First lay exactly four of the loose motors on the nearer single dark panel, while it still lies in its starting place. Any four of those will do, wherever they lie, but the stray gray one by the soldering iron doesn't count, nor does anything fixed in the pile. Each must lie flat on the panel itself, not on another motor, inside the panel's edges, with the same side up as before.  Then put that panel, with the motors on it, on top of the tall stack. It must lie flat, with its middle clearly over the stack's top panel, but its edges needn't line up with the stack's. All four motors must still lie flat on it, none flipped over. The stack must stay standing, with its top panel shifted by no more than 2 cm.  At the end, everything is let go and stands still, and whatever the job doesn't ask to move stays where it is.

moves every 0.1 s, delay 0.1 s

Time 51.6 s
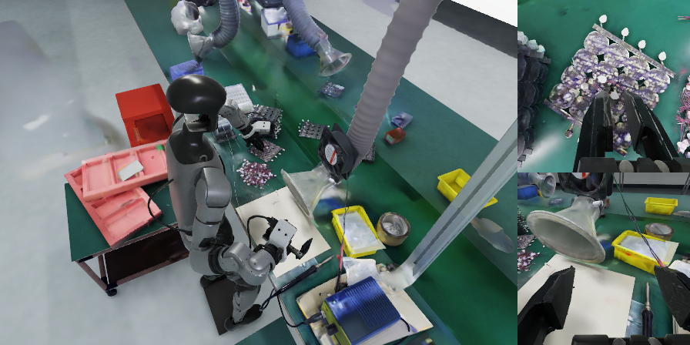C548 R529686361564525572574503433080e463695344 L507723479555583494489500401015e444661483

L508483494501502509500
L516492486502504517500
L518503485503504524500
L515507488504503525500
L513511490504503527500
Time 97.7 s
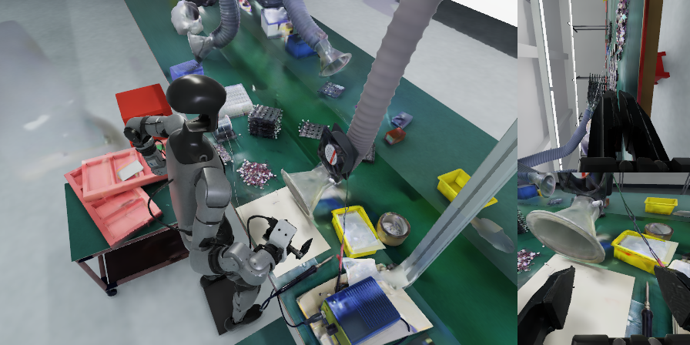C548 R529686361564525572574503433080e463695344 L453718458599500513500600500005e400672451

hold
hold
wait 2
L503490495500504501500
L506479489500507501500
L513466485500511499500
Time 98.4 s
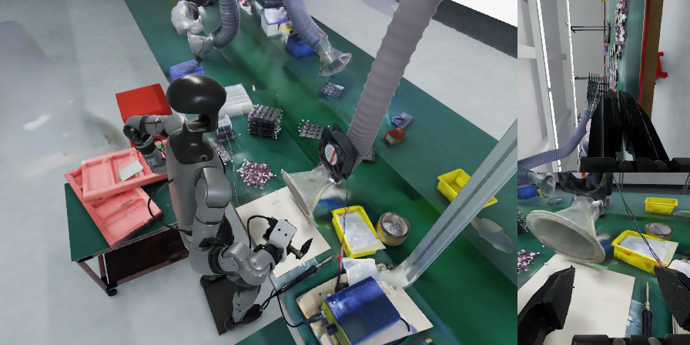C548 R529686361564525572574503433080e463695344 L452717457599502512498600500005e400669452

L519460483500513498500
L530462489501513497500
L539465496501511497500
L543473504501508497500
L543479509500505498500
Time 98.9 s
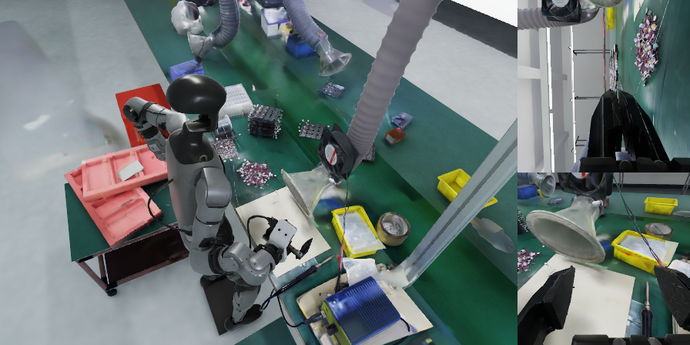C548 R529686361564525572574503433080e463695344 L462703452600503493497600500005e402657460

L534485510500502497500e508500511
L534486511500502497500
L536486512500502498500
L533486510
L532486514
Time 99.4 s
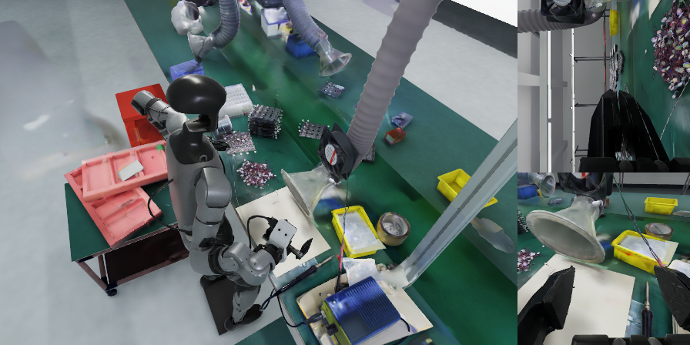C548 R529686361564525572574503433080e463695344 L477698456599503488497600500005e408656467

L534485518501497497500
L529487516501497497500
L527487520500493498500
L529488525500490498500
L524487521501492497500
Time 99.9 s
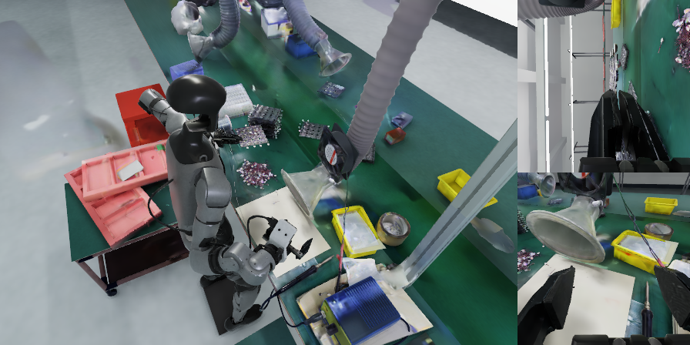C548 R529686361564525572574503433080e463695344 L489694463600503493497600499005e412657471

L521490524501488498500
L520492529501484499500
L523489536501480498500
L519493537500478499500
L517494536500478499500
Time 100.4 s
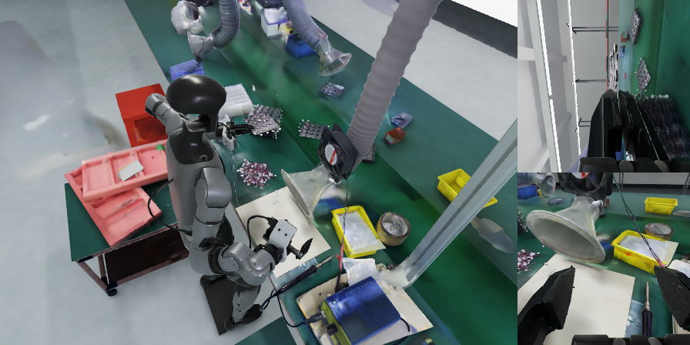C548 R529686361564525572574503433080e463695344 L499691475599502515498600500005e415663473

L515495533500480499500
L510496524501485500500
L507498520501488500500
L507497517502490499500
L508494516503491497500
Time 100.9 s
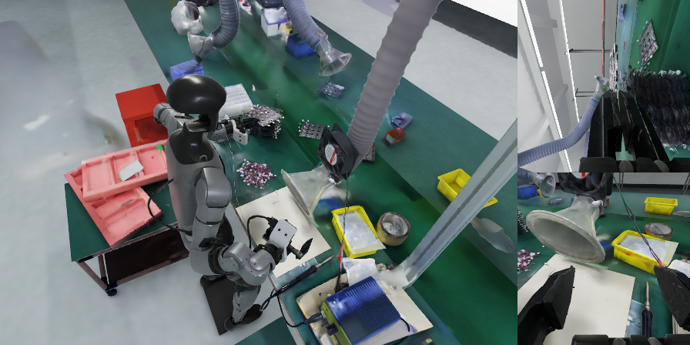C548 R529686361564525572574503433080e463695344 L504692487592505539496600496005e420673474

L506493513504493497500
L505493511504494497500
L505492510504495497500
L505491509504496496500
L505491509504496496500e505511497
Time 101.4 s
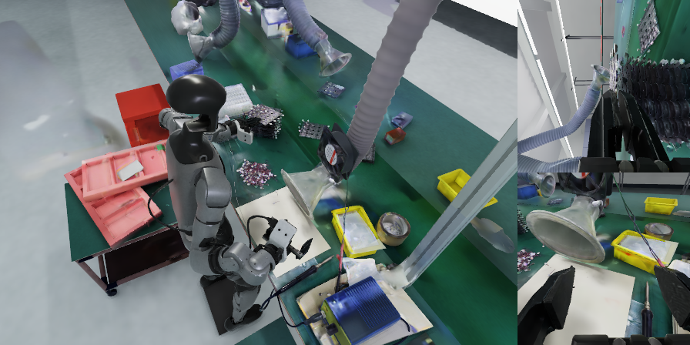C548 R529686361564525572574503433080e463695344 L505695491587506548495600496005e423678473

L505491509504496496500e505512497
L506488508505497495500
L505486506505498496500
L505485503504499496500
L505484502504500495500
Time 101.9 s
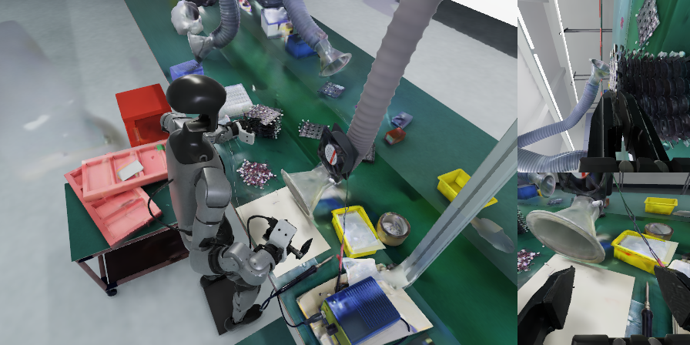C548 R529686361564525572574503433080e463695344 L505697494585507553494600496005e423681472

L506483501504501495500
L506483501504501495500
L504486502503500495500
L502490501502500497500
L501495500
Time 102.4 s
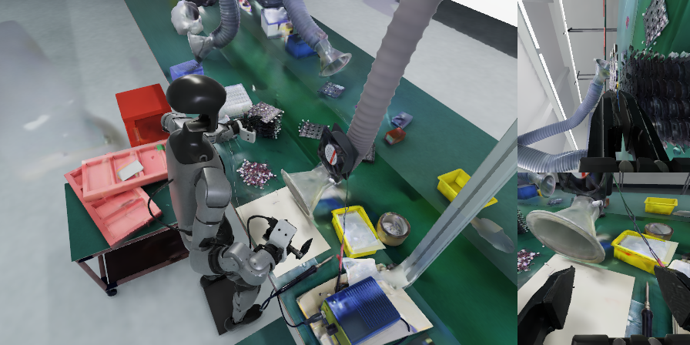C548 R529686361564525572574503433080e463695344 L506694494585503553497600499005e424682473

L501497500
hold
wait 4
L500503500
L500506500
L500508500
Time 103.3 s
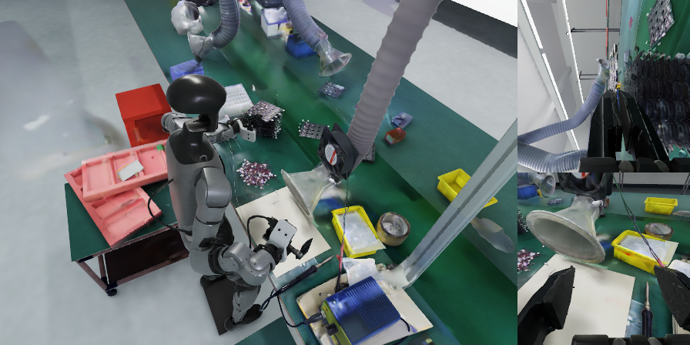C548 R529686361564525572574503433080e463695344 L506693494585501553499600500005e424682473

L500510499
L500510499
L500509498
L500510498
L501509498
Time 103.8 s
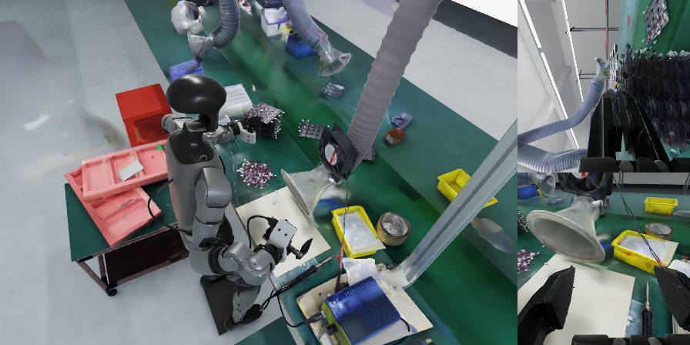C548 R529686361564525572574503433080e463695344 L506696495585501553498600500005e424683472

L501507498
L501504498
L500503498
L500502498
L500502498
L500502498
L500502498
L500502499
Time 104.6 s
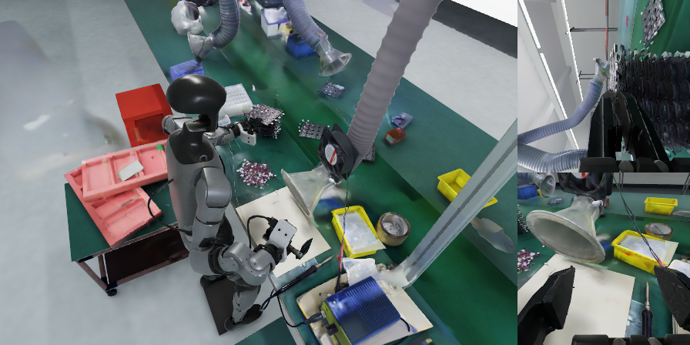C548 R529686361564525572574503433080e463695344 L506698495585501553498600500005e425684471

hold
hold
hold
hold
L500500500500500500540
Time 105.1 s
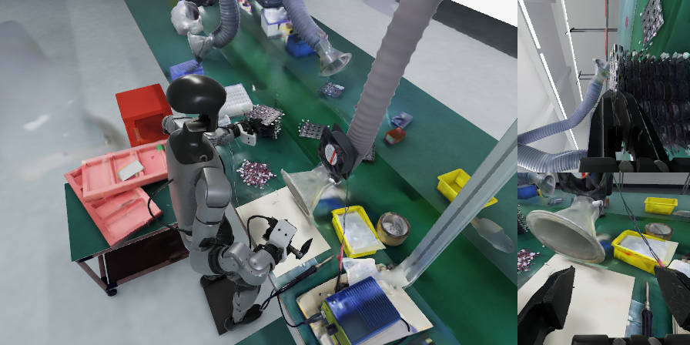C548 R529686361564525572574503433080e463695344 L506698494585501553499600499005e425684471

L500500500500500500540
L500500500500500500540
L500500500500500500540
L500500500500500500531
L500500500500500500516
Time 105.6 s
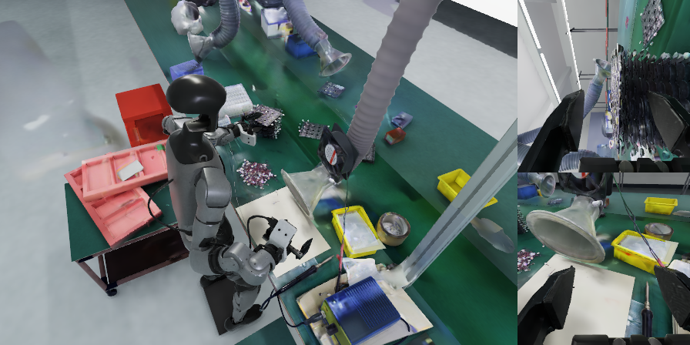C548 R529686361564525572574503433080e463695344 L506698494585501553499600500069e425684471

hold
hold
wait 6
L495500494500501500500
L491500488500502500500
L488498482500504500500
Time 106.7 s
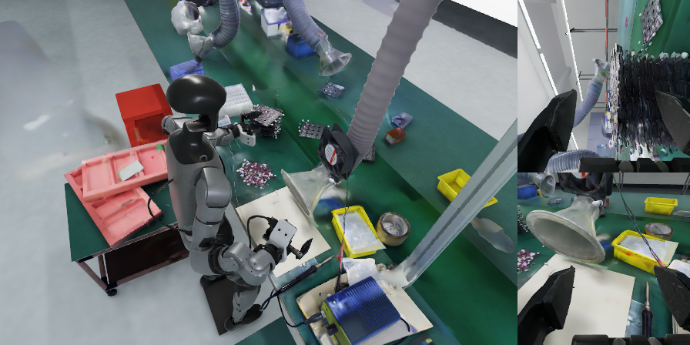C548 R529686361564525572574503433080e463695344 L505699493585502552498600499079e423683471

L488494481501505499500
L488485476500511499500
L489476473500516499500
L493472471499519498500
L495471473498518497500
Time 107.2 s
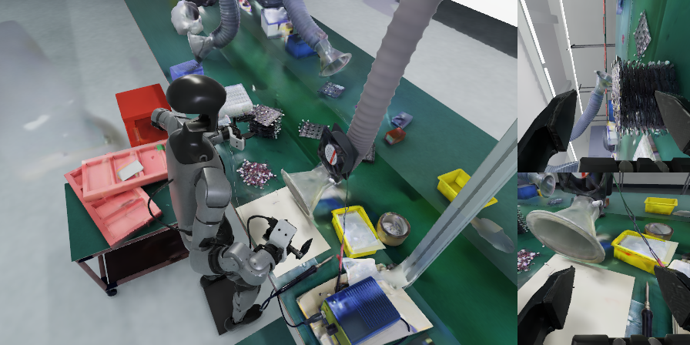C548 R529686361564525572574503433080e463695344 L498695484592504539496600501079e417675471

L498480483499511497500
L502486492499505496500
L503493499499501497500
hold
hold
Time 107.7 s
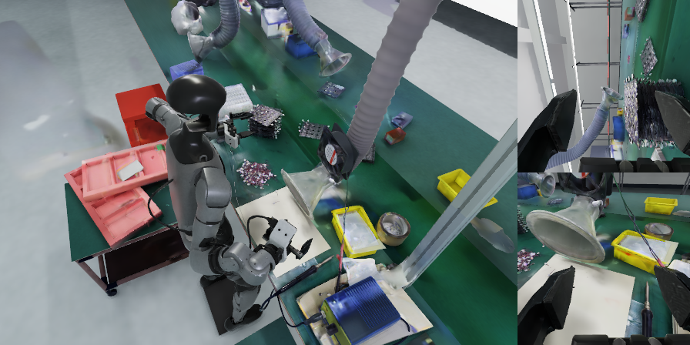C548 R529686361564525572574503433080e463695344 L498689478596501527499600501079e414666472

L499502501
hold
hold
hold
hold
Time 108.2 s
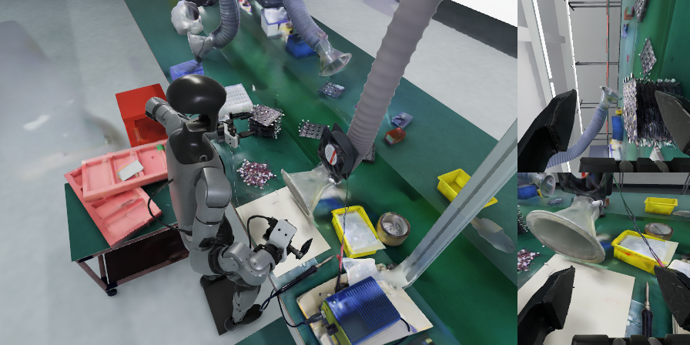C548 R529686361564525572574503433080e463695344 L498689479596501527499600500079e414665472

hold
hold
hold
hold
hold
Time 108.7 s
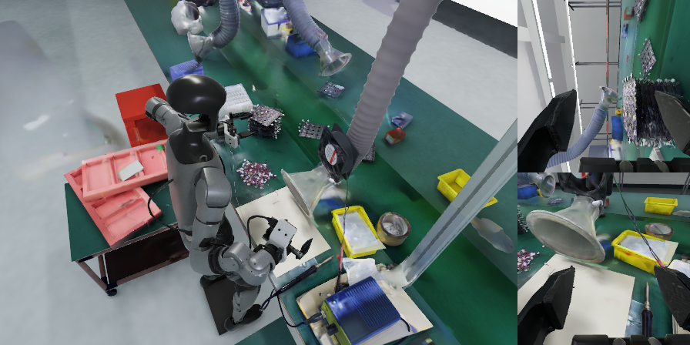C548 R529686361564525572574503433080e463695344 L498689478596501527499600500079e414665472

hold
hold
hold
hold
hold
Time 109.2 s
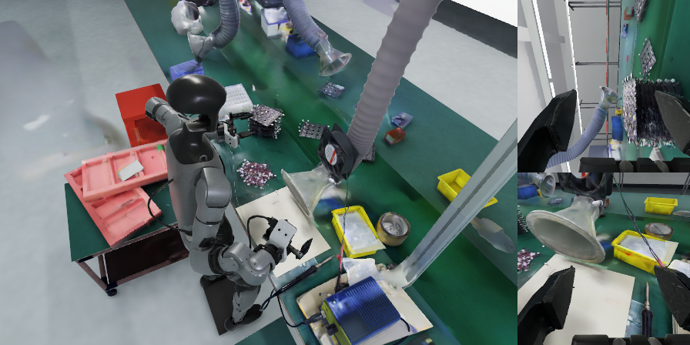C548 R529686361564525572574503433080e463695344 L498689478596501527499600500079e414665472

done
